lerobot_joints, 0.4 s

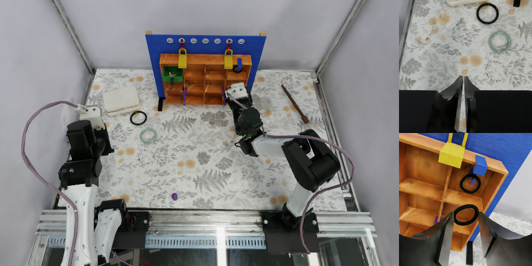R joints 33 101 45 67 27 -24, 451 -119 238, 98 9 19, 3 -95 30, 35. L joints 7 40 49 -44 0 1, 227 343 227, 81 13 -56, 15 -99 -2, 4. Camera -176 25 981, 50 0 -87, 0 -100 0
{"right_j1.pos": 33.0, "right_j2.pos": 101.3, "right_j3.pos": 45.5, "right_j4.pos": 67.3, "right_j5.pos": 27.0, "right_j6.pos": -23.5, "right_grip.pos": 38, "left_j1.pos": 7.3, "left_j2.pos": 39.9, "left_j3.pos": 48.5, "left_j4.pos": -43.5, "left_j5.pos": 0.2, "left_j6.pos": 0.5, "left_grip.pos": 4}

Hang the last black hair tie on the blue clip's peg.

{"right_j1.pos": 31.8, "right_j2.pos": 102.6, "right_j3.pos": 49.8, "right_j4.pos": 68.6, "right_j5.pos": 27.5, "right_j6.pos": -23.2, "right_grip.pos": 24, "left_j1.pos": 7.3, "left_j2.pos": 39.9, "left_j3.pos": 48.5, "left_j4.pos": -43.5, "left_j5.pos": 0.2, "left_j6.pos": 0.5, "left_grip.pos": 4}
